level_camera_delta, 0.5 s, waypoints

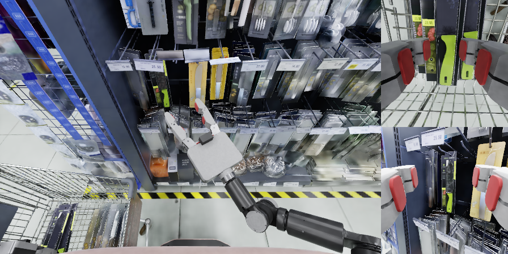R -38 469 470, -50 -19 85, 86 -1 51, 106. L -673 981 69, 3 100 0, 100 -3 7, 60. Base. Camera 1461, -2 77 64, 100 2 0

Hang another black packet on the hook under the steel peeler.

R500500500500500500500 L501505501501500499494 B500500500
